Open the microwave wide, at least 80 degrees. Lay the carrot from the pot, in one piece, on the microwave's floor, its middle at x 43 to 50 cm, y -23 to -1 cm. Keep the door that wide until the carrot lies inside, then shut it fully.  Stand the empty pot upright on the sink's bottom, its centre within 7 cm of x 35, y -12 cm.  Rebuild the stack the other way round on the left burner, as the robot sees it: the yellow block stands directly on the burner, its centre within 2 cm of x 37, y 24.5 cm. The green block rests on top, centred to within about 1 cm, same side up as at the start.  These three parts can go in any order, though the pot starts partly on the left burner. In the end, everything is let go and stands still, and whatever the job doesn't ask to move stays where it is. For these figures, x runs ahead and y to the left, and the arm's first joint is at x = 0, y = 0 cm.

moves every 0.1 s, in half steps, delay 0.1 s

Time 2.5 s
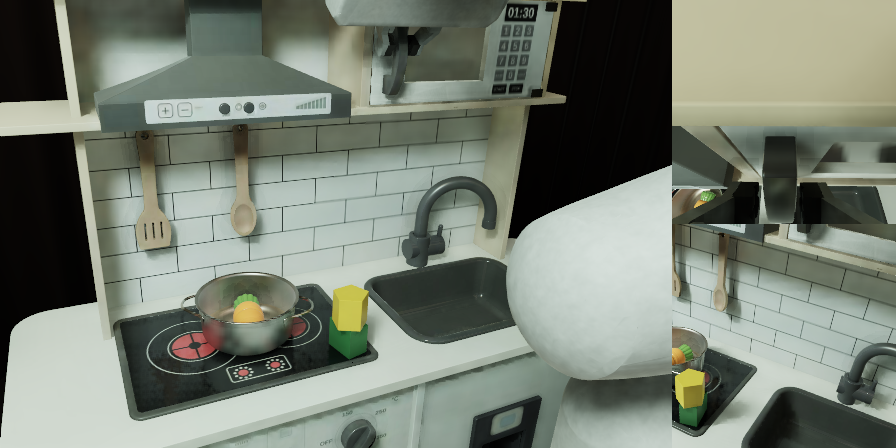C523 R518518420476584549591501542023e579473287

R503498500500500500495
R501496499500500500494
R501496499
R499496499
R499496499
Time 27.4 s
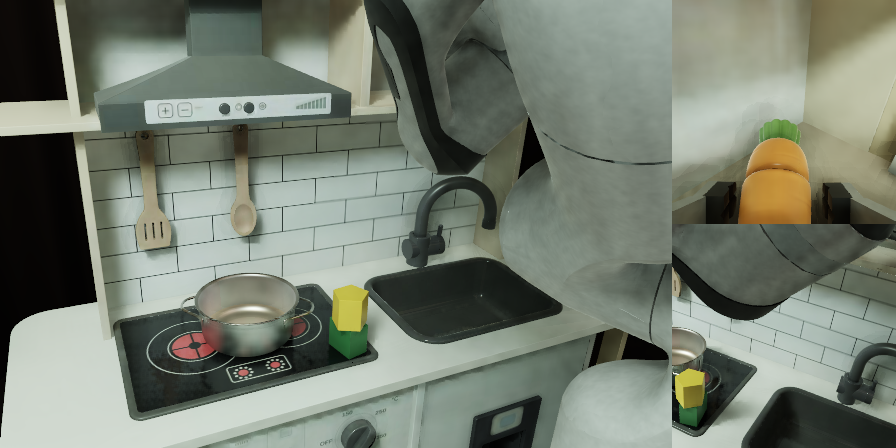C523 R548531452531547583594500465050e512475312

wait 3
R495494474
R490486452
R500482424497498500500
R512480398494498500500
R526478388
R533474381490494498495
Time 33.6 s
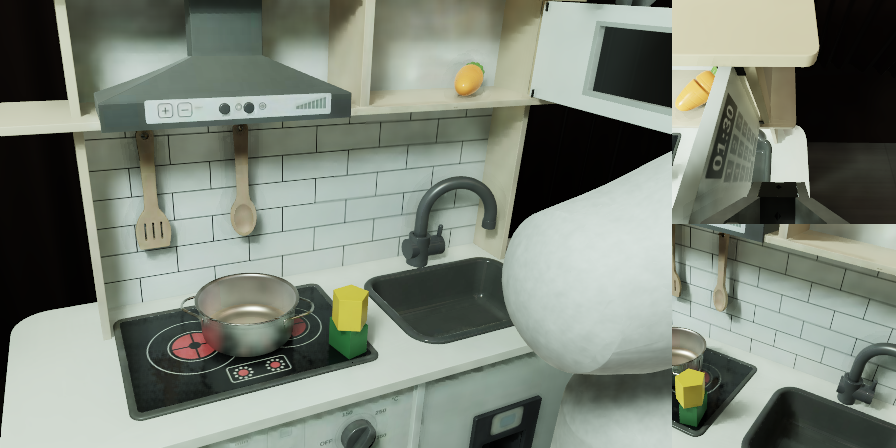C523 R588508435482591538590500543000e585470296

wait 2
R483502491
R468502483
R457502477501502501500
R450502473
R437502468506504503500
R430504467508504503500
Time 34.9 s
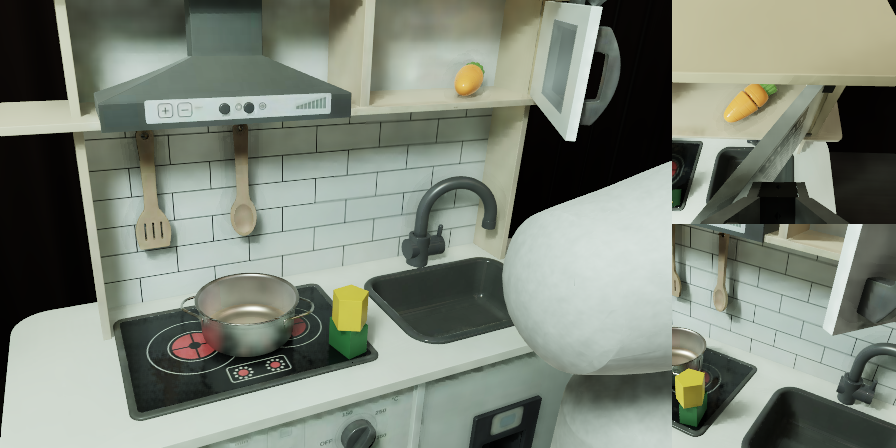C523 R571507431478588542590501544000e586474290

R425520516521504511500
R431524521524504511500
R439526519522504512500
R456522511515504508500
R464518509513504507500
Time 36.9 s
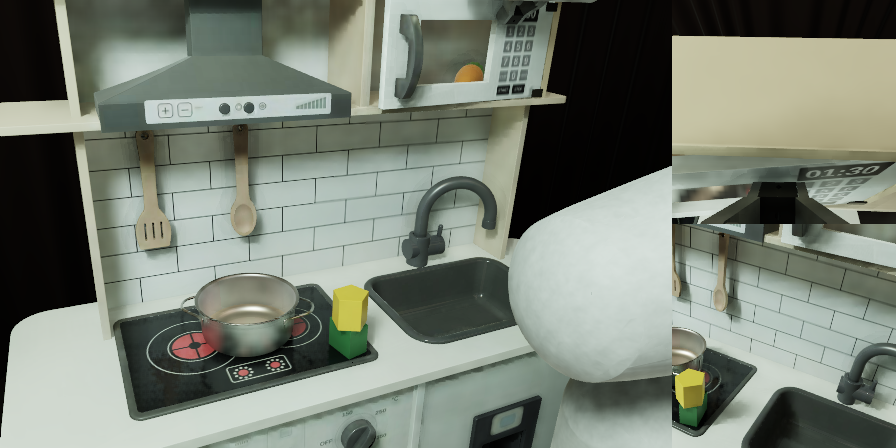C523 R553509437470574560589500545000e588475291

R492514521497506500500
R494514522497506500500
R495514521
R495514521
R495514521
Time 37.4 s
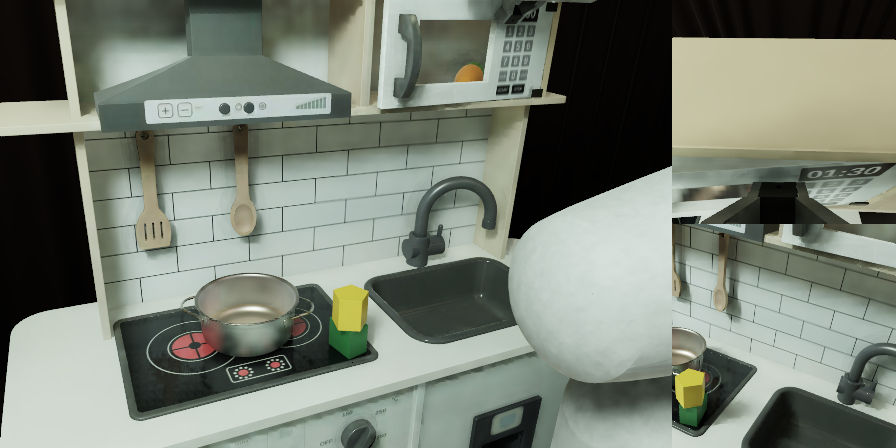C523 R553509438470574560590501544000e588474291

R495514521
R497512517
R497506511
R500498506
R500496503
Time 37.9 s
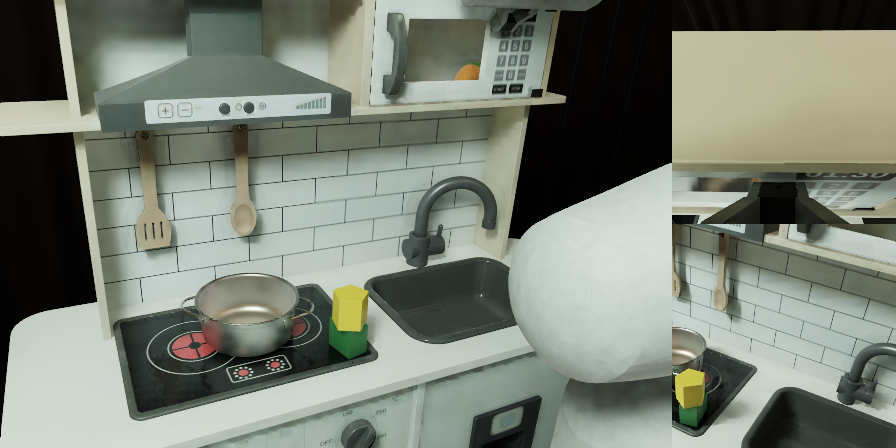C523 R552511440471574560590501543000e587472294

R500496503
R502500479489500494500
R506506453478500488500
R504512425468500483500
R507512405464500479500
R513506411472502482500
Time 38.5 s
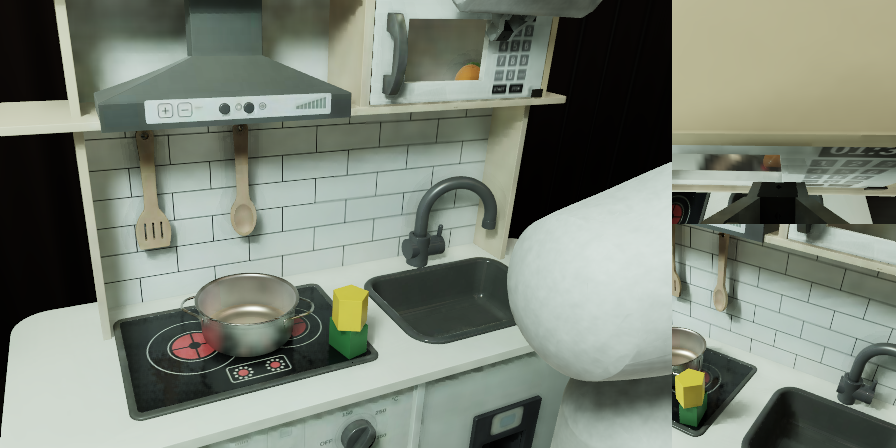C523 R551515435474582550590503543000e585472293

R499510411479500484530
R486518412483498485530
R473526407483496485520
R462538410485494487500
R453544412489494488500
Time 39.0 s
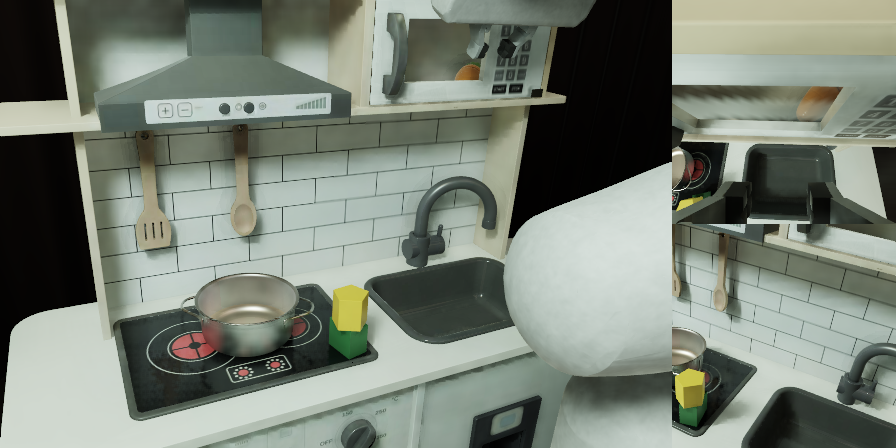C523 R545519424481592534589502545032e582473290

R449548416489494491500
R465532431495496494500
R463532431493496496500
R461532429493494496500
R450538423490494495500
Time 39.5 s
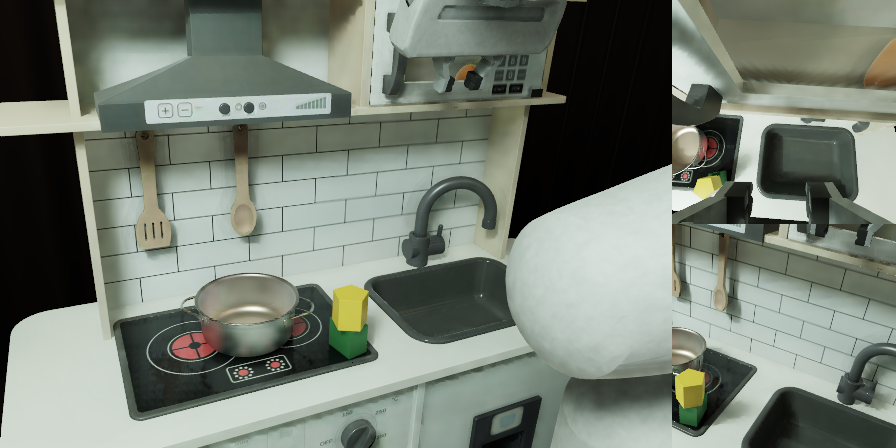C523 R535528415486596526588500548031e582473289

R467528435494496497500
R465530437494496497500
R462534437493496496500
R453542432492494494500
R466532444495496494500
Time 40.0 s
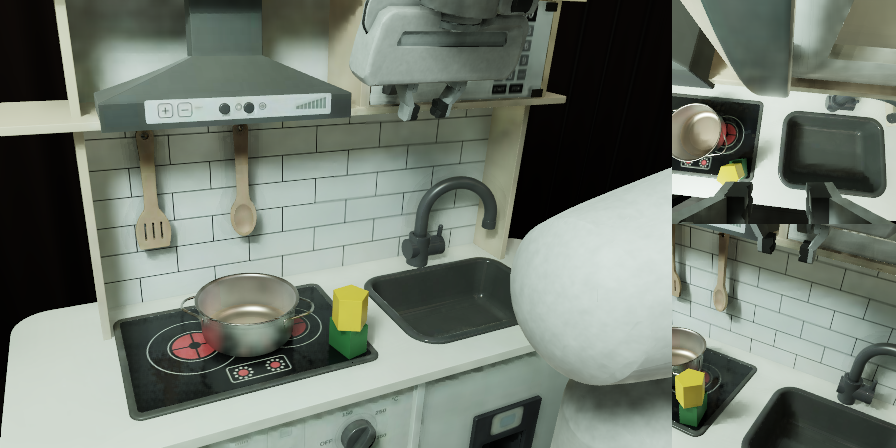C523 R525535407487597519586501551031e583473290

R465536448495496494500
R462542451493496496500
R452550449493494496500
R464542462496496496500
R460546466496496496500
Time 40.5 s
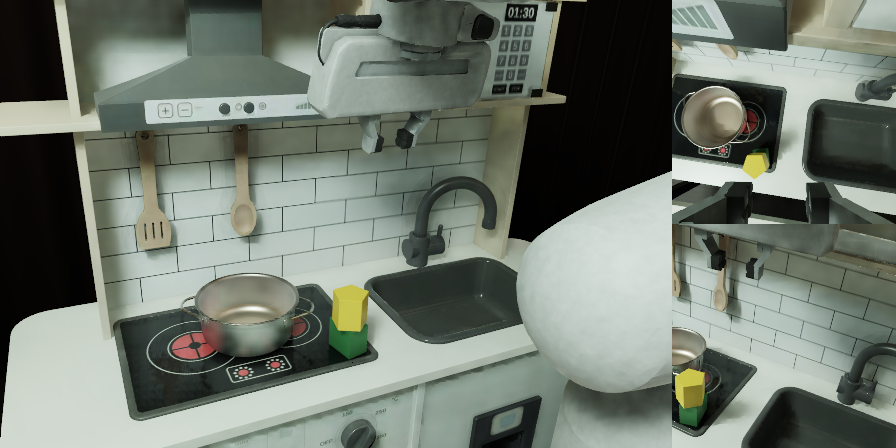C523 R515542399489598514584501554031e584472292

R454550469494496497500
R446556466494494497500
R460546472497496497500
R458550473497496497500
R456552473499494499500
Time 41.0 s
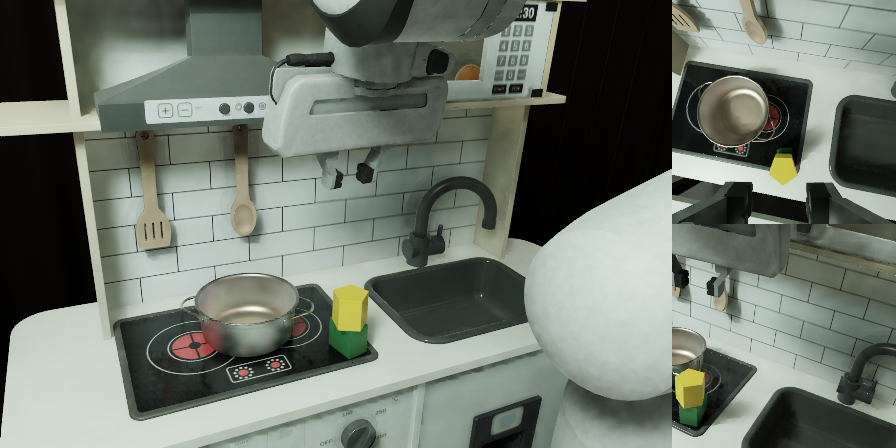C523 R505550393490599511582502557031e582468298

R447558470499494499500
R461546476
R458550476499496499500
R454552477500494500500
R446558474500494500500
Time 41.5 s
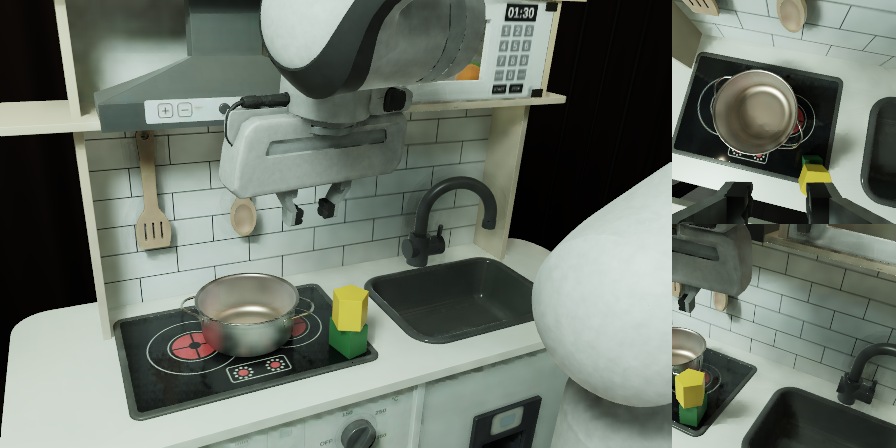C523 R494559389489599509580503560031e577464306

R461546479
R458548476499496499500
R453550479497494500500
R443552477499494501500
R455540484
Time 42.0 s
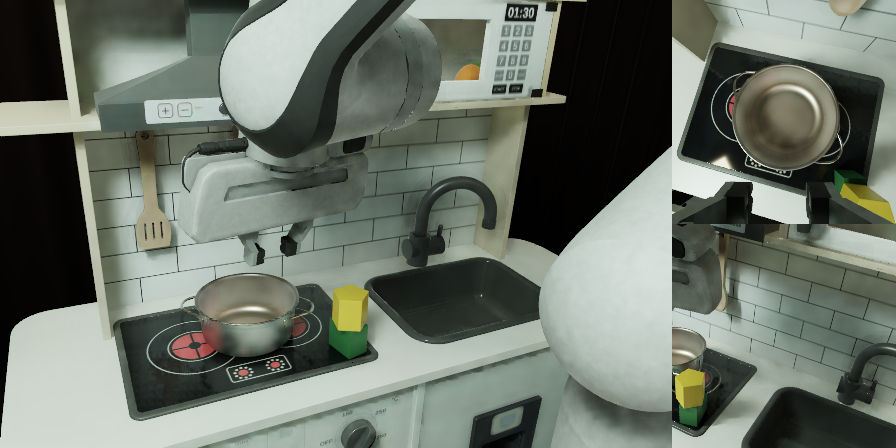C523 R485569385488599508578504563031e568460315

R451540494499494499500
R450536503
R450532508500494500500
R454530510
R461524512
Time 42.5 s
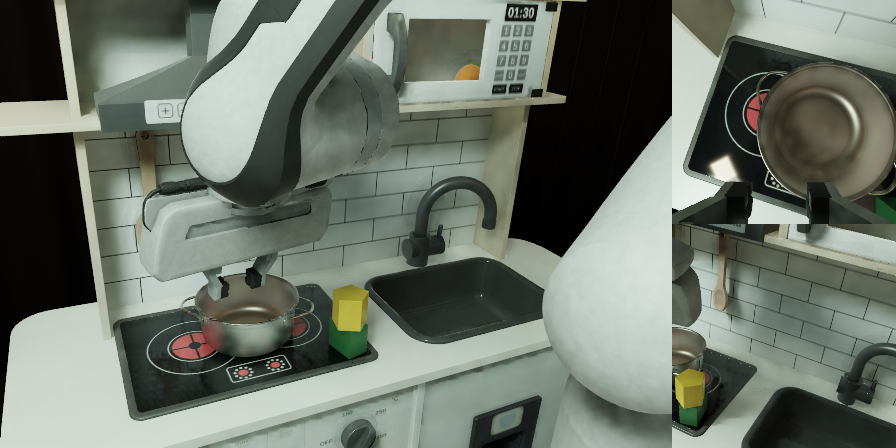C523 R476577383488599507575505566031e558458324

R470518515501496499500
R477512516
R482506519503494497500
R487504521503494497500
R488502522506494497500
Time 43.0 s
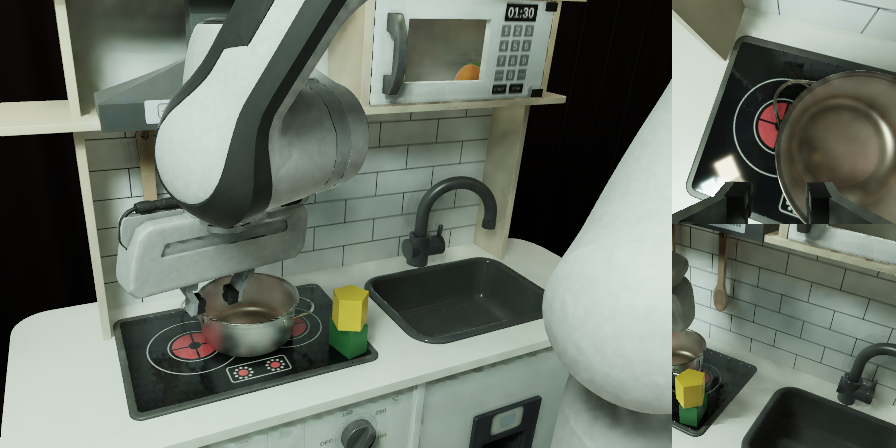C523 R470582383487599505575507566031e551458331

R489502524506494497500
R491502522506496497500
R495498521506496497500
R499494520506496497500
R502492517506496497500
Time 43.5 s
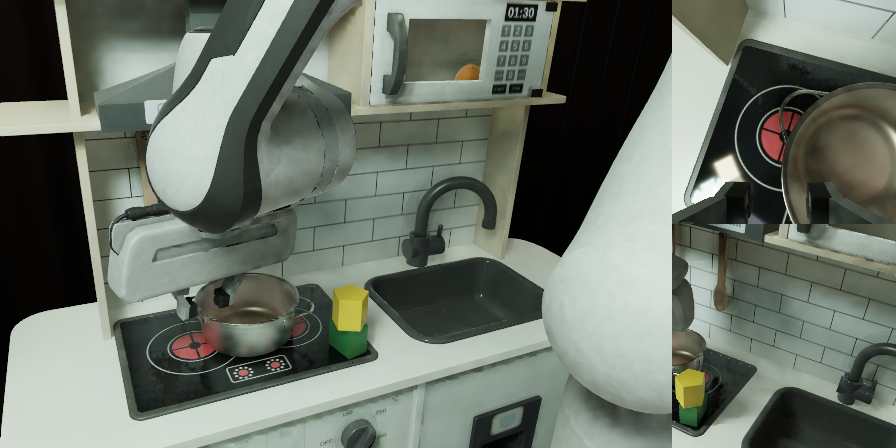C523 R468584384487599505574507567031e547458334

R504490516506498497500
R505490514506498497500
R507490516506498497500
R505490514
R505490509
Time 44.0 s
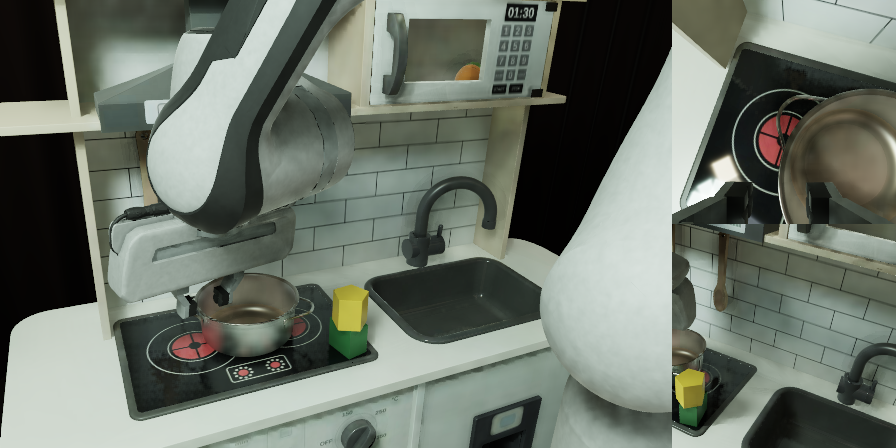C523 R468584385488599506573505568031e547459335

R503492503
R503494497
R504496496
R504496496
R504496499
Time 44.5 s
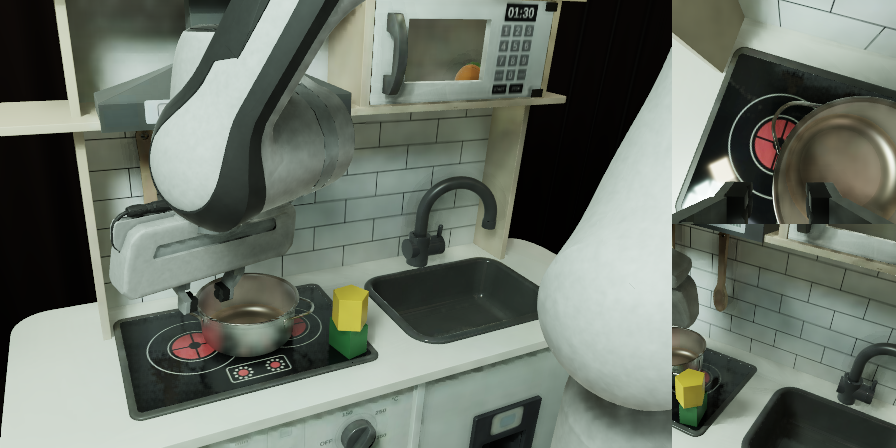C523 R468583386488599507573504568031e547459335

R504494499
R504494499
R503494500
R503494500
R503496500
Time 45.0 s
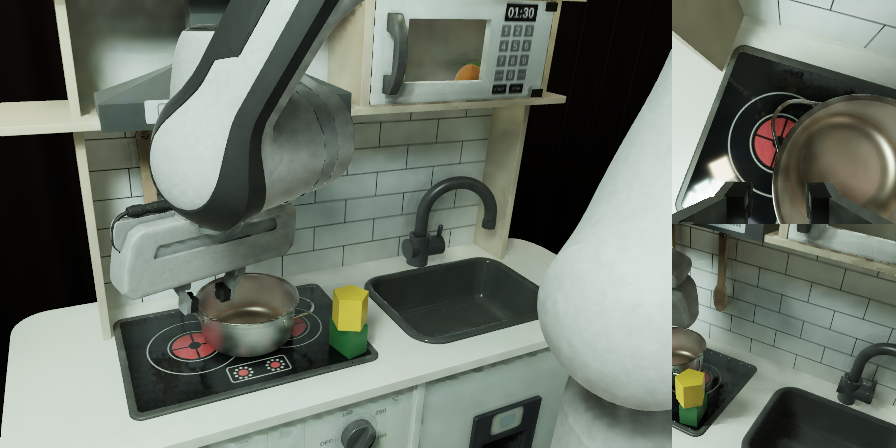C523 R468583386488599507573504568031e547458335

hold
hold
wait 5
R501514499
R501526499
R499524499
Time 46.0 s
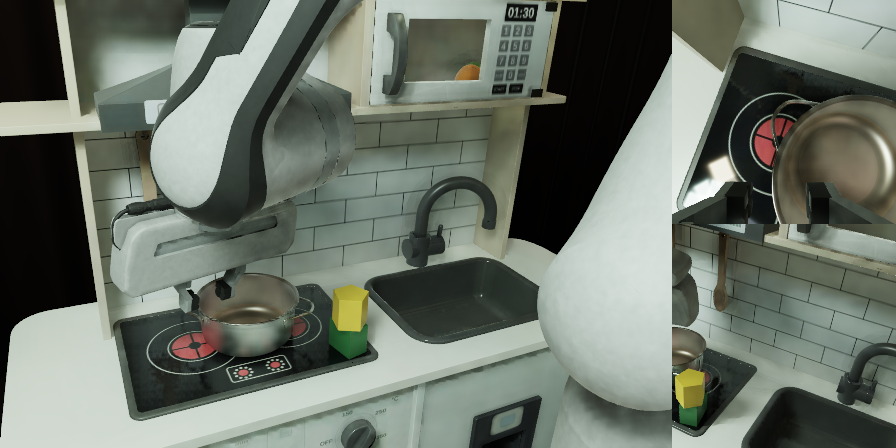C523 R468583386488599507573504568031e548458334

R496530501
R491534503
R489538505
R487538504
R486540505
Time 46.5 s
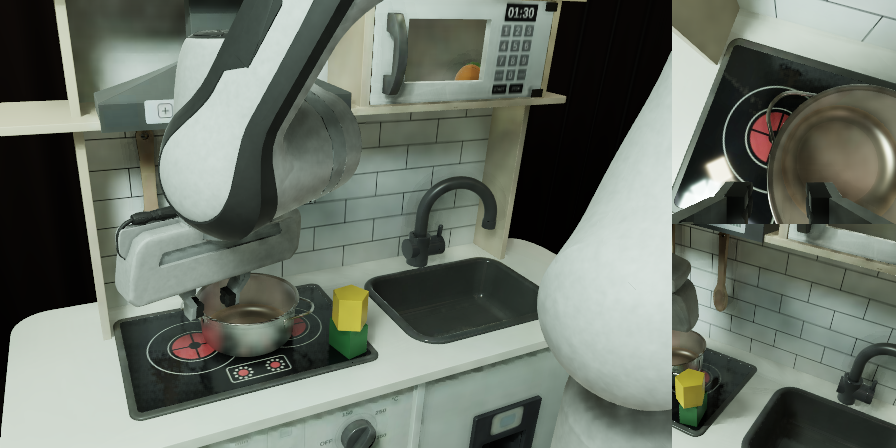C523 R469585386489599508573503568031e547459335

R486542505
R484542507
R484538507
R484532504
R484526504
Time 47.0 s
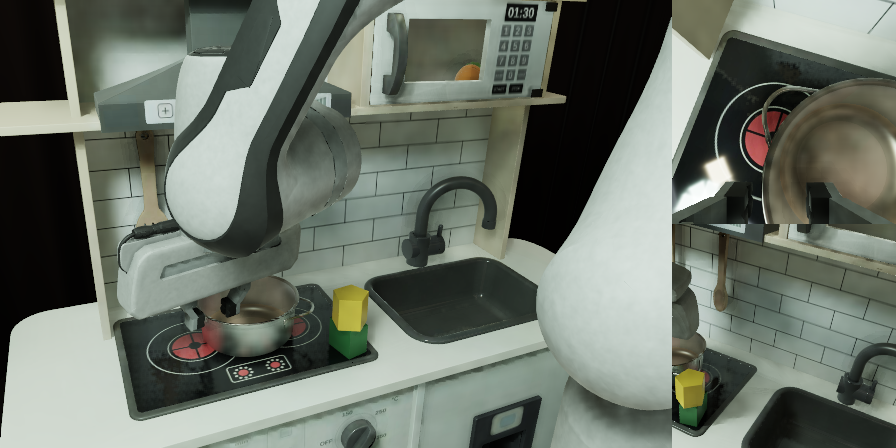C523 R469588386489599508573503568031e545459338

R484522504
R483520505
R483518505500498503494
R486518505499498501494
R487514504499500501489
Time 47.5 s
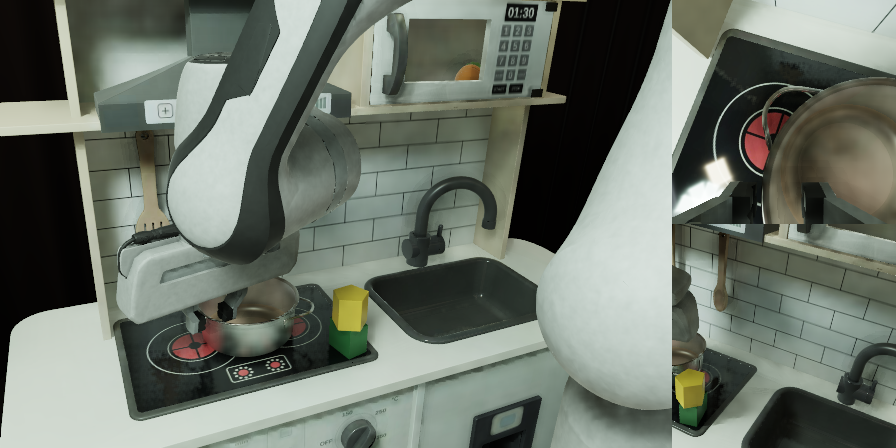C523 R469590386488599508573503568023e543459339

R490508504497500500494
R490502504499500501494
R494498503500500500507
R499496501
R501496499
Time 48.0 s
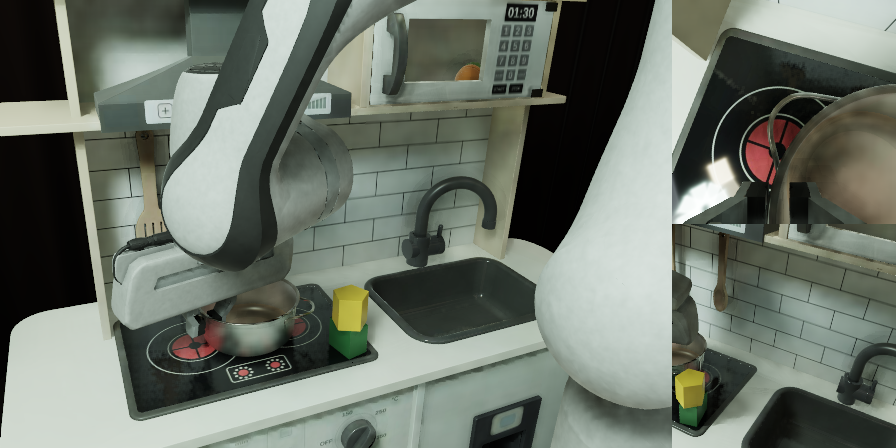C523 R467592387488599507573504568012e541460342

R504496499
R504496499
R504496499
R504496499
R504496499
R504496499
R504496499
R504496499
R504496499
R504496499
R504496499
R504496499
R504496499
R504496499
R504496499
R504498499
hold
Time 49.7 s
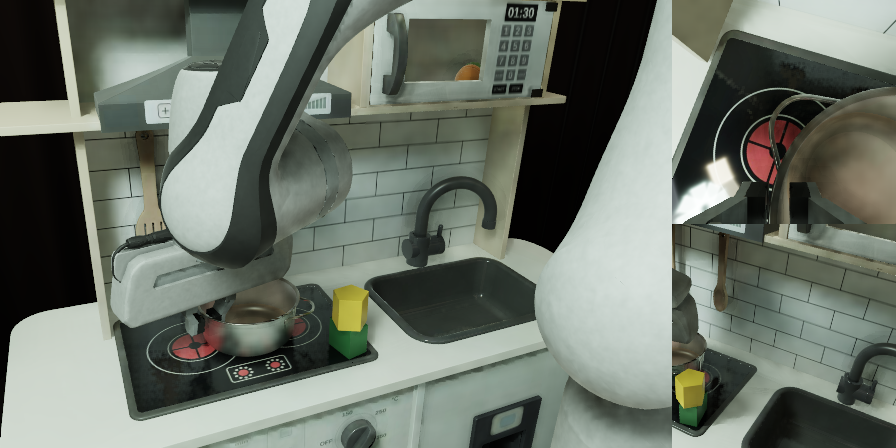C523 R467591387488599507573504568012e541460342

R503502497
hold
hold
hold
hold
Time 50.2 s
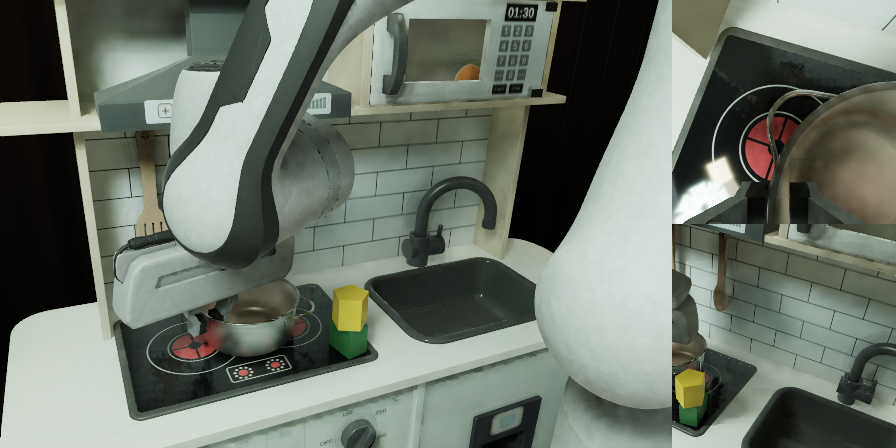C523 R468591386489599507573504568012e542460341

hold
R497500500500500500495
R497500500500500500495
R497500500500500500495
R499500501499500501495
R499500501499500501495
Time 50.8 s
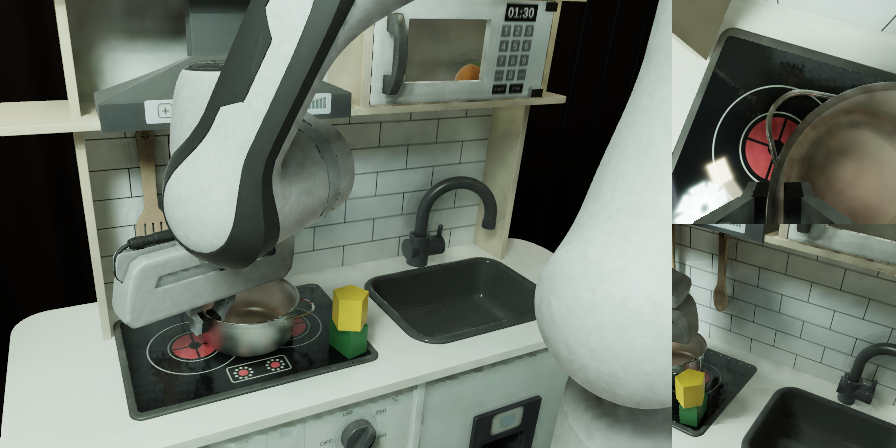C523 R468591386489599507573504568005e542460341

R499500499499500501495
R499500499499500501504
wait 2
R500502500
R502476493
R505452487
R508416471
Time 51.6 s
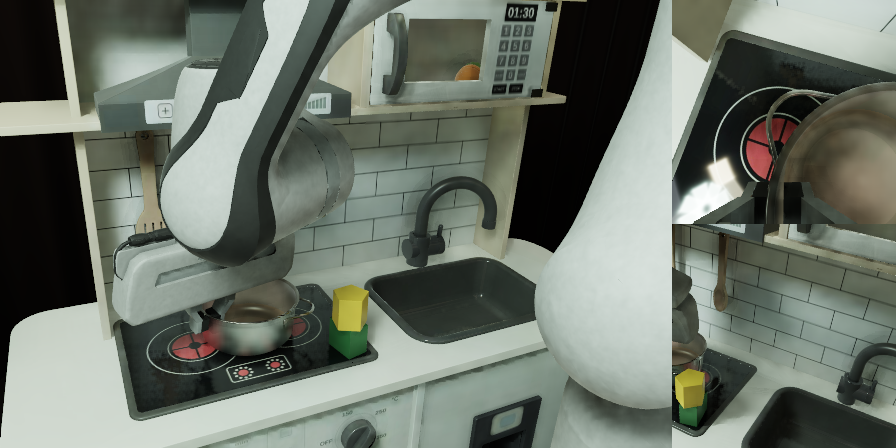C523 R467590386488599506574505568005e543460339

R513384455
R537378463503504500500
R563386476503508500500
R588420503503512500500
R603452524503514500500
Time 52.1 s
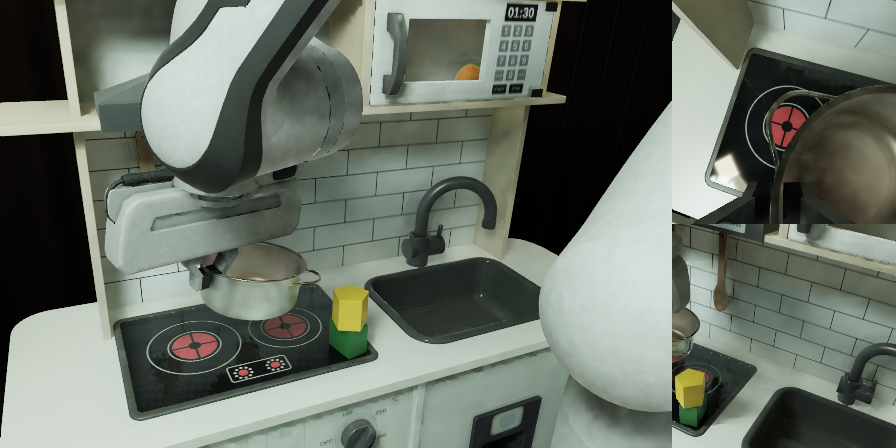C523 R471573382488599506575505566005e556458325

R605476539501514499500
R581490534500512497500
R577492535500512497500
R577490538500512497500
R585488544500512497500
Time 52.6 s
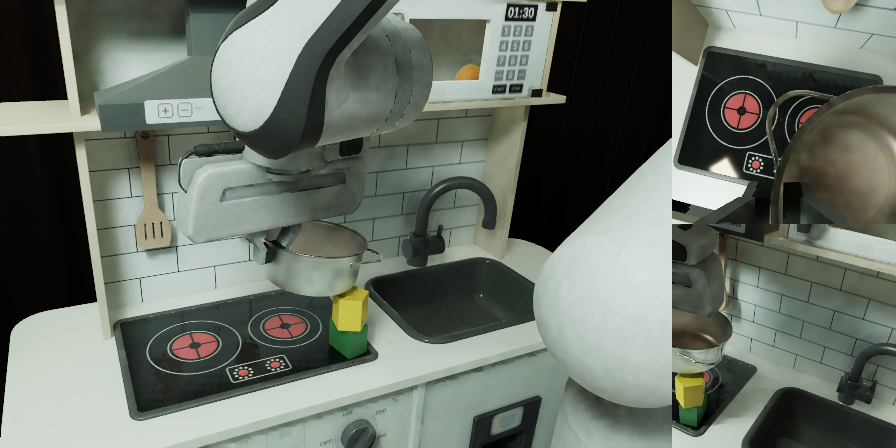C523 R486569387489599507581504558005e567460314

R572486536503510497500
R577486538503510497500
R581488539504510496500
R592488545503512494500
R577490538503508494500
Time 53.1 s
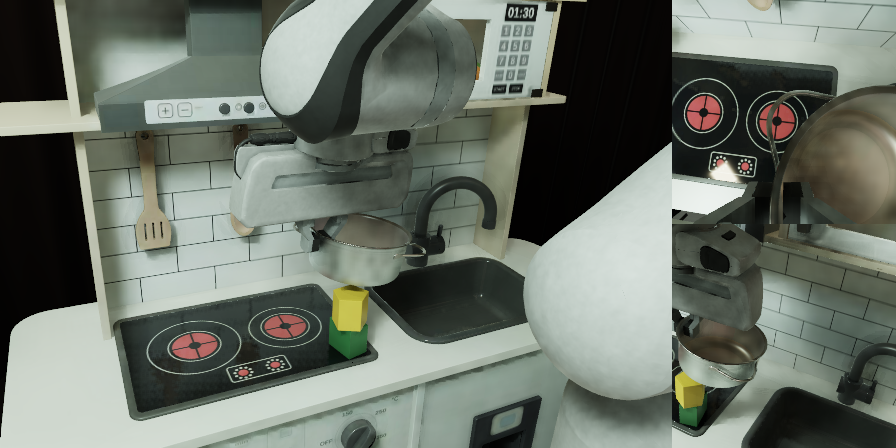C523 R499568394490599507586505551005e569461310

R581490539503510494500
R582492541504510493500
R592494545504512493500
R577496538503508494500
R579498538503510494500
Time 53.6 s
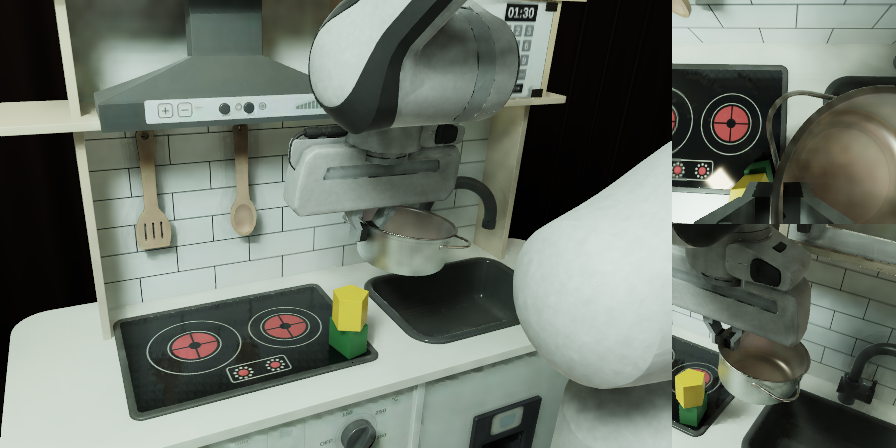C523 R513568402492599509590504544005e570462308

R581498539503510494500
R589500545504512493500
R574500538503510494500
R572514542503510494500
R569528547503508494500
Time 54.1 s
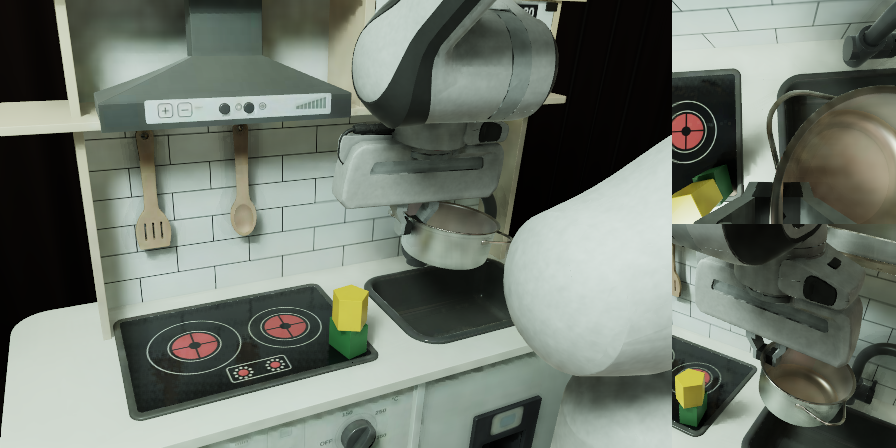C523 R526569408493599510593503536005e568462307

R573542555503510494500
R559542549502506493500
R547564550499504493500
R534580551499502493500
R528596553497502494500
